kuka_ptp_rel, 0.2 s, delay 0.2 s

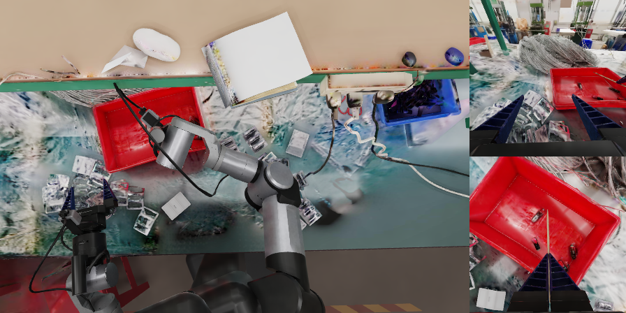R joints -61 -29 33 -85 -45 87 -71, 506 -77 108, 37 19 -91, 46 -89 0, 4. L joints 12 11 0 -133 17 38 94, 438 218 165, 95 -15 -27, -15 -99 2, 103. Camera 279 -217 1071, 7 -3 -100, -39 -92 0

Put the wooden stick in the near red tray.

R: PTP_REL {A1 -1.22, A2 2.52, A3 0.57, A4 7.29, A5 1.02, A6 -4.39, A7 -1.57}
R: GRIP(0.0)
